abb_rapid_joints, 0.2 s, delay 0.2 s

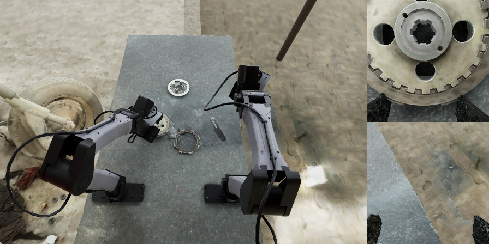R joints -1 71 61 -41 21 23, 331 -290 203, 58 -38 -72, -55 -84 0, 84. L joints -22 81 41 -34 1 9, 250 115 27, 24 -13 -96, -52 -86 -2, 59. Camera -129 -41 842, 47 1 -88, 1 -100 0
T_ROB_R: MoveAbsJ [-1.4,70.8,61.4,-40.6,21.3,23.4], vmax, fine, tool0;
T_ROB_R: g_MoveTo 83.9;
T_ROB_L: MoveAbsJ [-21.5,80.7,40.7,-33.8,1.3,8.8], vmax, fine, tool0;
T_ROB_L: g_MoveTo 59.1;

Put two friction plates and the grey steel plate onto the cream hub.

T_ROB_R: g_MoveTo 84.3;
T_ROB_L: MoveAbsJ [-21.5,83.7,43.5,-37.1,1.1,8.9], vmax, fine, tool0;
T_ROB_L: g_MoveTo 45.8;
